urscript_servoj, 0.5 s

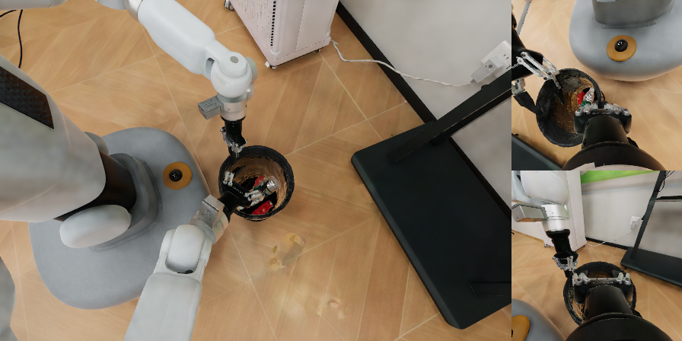R joints -53 22 -36 121 53 1 26, 412 -138 369, 77 42 -48, 49 -87 1, 77. L joints 5 -65 58 -85 17 -21 68, 382 -36 287, -19 -28 -94, -20 95 -25, 12. Camera 309 -348 1049, 15 30 -94, 90 -44 0
servoj([-0.9247, 0.3785, -0.6265, 2.1079, 0.9178, 0.0113, 0.4620]) # right
rq_move(62) # right
servoj([0.0820, -1.1328, 1.0053, -1.4767, 0.3021, -0.3638, 1.1845]) # left
rq_move(225) # left

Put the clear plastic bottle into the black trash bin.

servoj([-0.9805, 0.0471, -0.6100, 2.3351, 0.9931, 0.1458, 0.4598]) # right
servoj([0.1336, -1.1668, 1.0350, -1.3896, 0.3642, -0.3982, 1.1144]) # left
rq_move(255) # left
